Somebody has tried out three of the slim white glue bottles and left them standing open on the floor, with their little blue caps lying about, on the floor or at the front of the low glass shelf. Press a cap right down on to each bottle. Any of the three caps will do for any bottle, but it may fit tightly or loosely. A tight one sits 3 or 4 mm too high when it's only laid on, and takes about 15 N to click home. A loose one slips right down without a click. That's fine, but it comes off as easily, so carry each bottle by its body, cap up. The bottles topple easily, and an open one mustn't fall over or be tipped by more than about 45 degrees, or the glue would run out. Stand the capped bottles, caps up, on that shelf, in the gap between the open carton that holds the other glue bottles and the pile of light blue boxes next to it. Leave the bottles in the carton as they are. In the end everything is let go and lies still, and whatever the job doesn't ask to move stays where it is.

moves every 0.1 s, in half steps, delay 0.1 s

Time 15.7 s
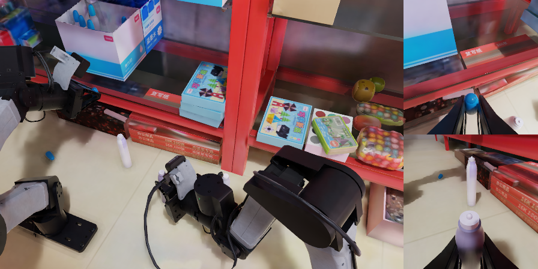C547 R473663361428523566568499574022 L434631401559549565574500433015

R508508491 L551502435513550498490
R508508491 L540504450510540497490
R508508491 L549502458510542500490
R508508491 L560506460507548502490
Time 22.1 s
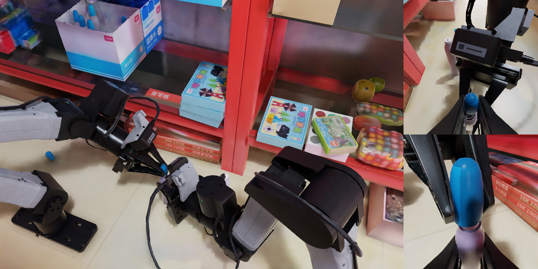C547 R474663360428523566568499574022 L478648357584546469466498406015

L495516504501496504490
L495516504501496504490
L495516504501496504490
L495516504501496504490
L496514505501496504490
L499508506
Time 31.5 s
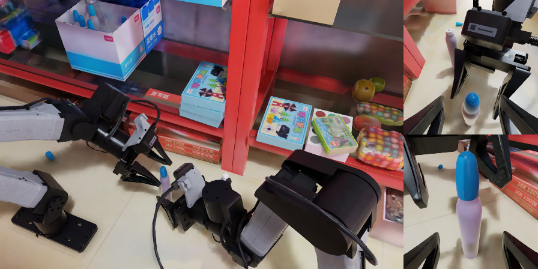C547 R479665356430528565568500573068 L478651359583547472468499405064

R512440489512500513500 L497552490491500492500
R504450495511500512500 L492556486488498494500
R500450497511500512500 L494544489488498494500
R498448501511500512500 L493532490489498496500
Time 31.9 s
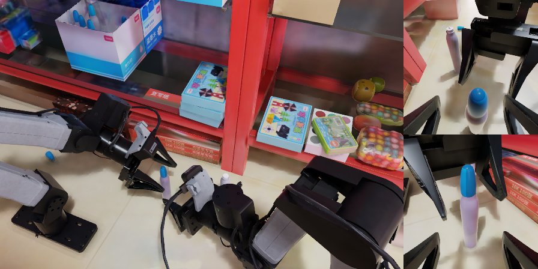C547 R483662353429527565568500573068 L479657359587541471467502406069

R497450502511500512500 L491528492489498498500
R495452504511500512500 L492524493493498498500
R494454505511500512500 L494526495493498498500
R494454505511500512500 L492526493493498498500
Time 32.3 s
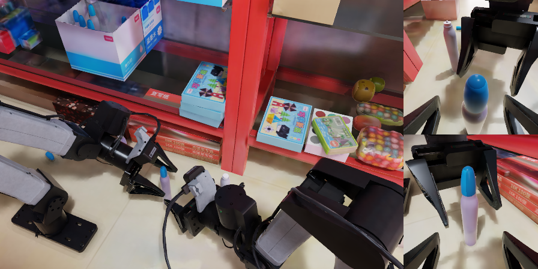C547 R484661352429527565568500573068 L479660358588538470467500406069

R494452505511500512500 L492526493493498498500
R494452505511500512500 L492524493493498498500
R494452505511500512500 L492518493494498499500
R492454506511500512500 L491514494494498502500
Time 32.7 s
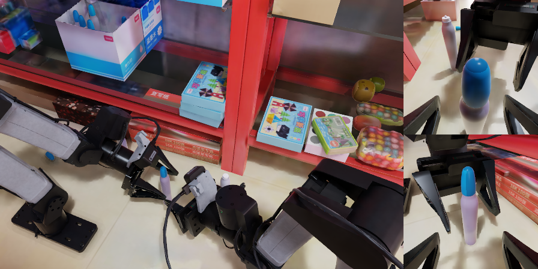C547 R484661351429527565568500573068 L480663358588535469467500406069

R492454506511500512500 L492508496
R492454506511500512500 L493508498
R492454506511500512500 L493506498
R492454506511500512500 L493506498
R490454507511500512500 L493506498
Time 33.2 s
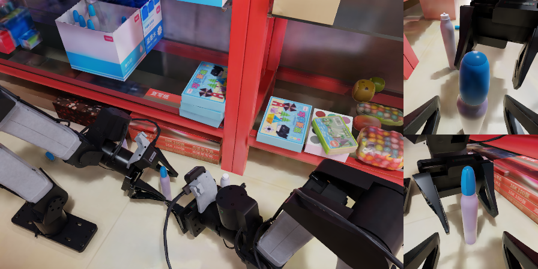C547 R484661351429526566568500573068 L480664357588535468467499406069

R492462506510500510500 L493506498
R492472506508500507500 L493506498
R494476505508500507500 L493506498
R494476505508500507500 L493506498
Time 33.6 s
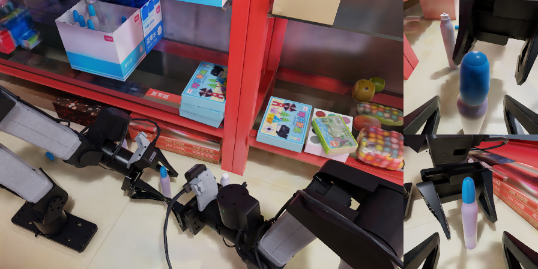C547 R484658352429524566568500573068 L479664357588535468467498406069

R494478505506500505500 L493506498
R494482505505500504500 L496502501
R494482505505500504500
R494482505505500504500
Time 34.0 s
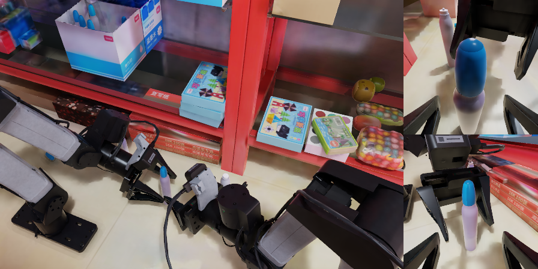C547 R484658352429523566568500573068 L479665357588536469468497405069

R494482505506500505500
R494482505504500505500
R494482505504500505500
R494482505505500504500
R494482505505500504500
R494482505505500504500
R494482505505500504500
R494482505505500504500
R494482505505500504500
R495484504505500504500
R495486504
R495488504
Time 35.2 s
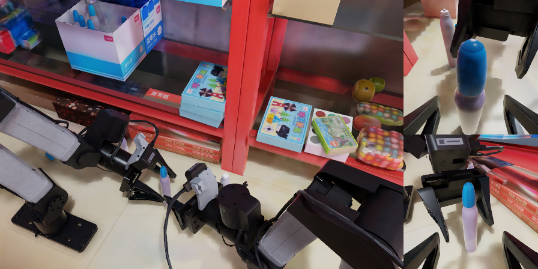C547 R484657352428522566568500573068 L478664357588535469468497405069

R495490504
R495490504
R495492504
R497496502
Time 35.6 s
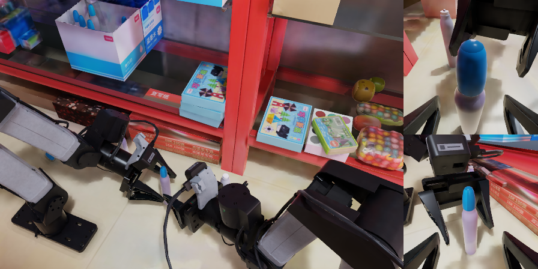C547 R483656352428521567568500573068 L478664357588535469468497405069

hold
hold
hold
L500500500500500500461
L500500500500500500461
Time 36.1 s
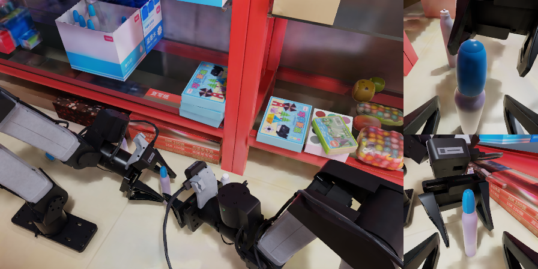C547 R483655352428520567568500573068 L478664357588535469468497405059

L500500500500500500481
hold
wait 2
L500500500500500500492
L500500500500500500492
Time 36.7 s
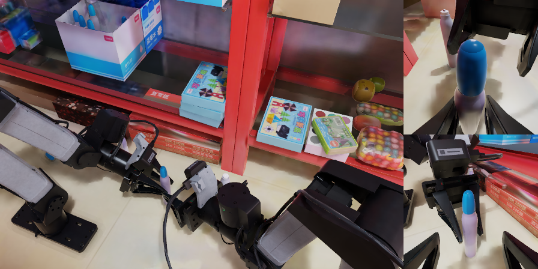C547 R483655352428520567568500573068 L478664357588535469468497405030

hold
hold
hold
hold
L500500500500500500477
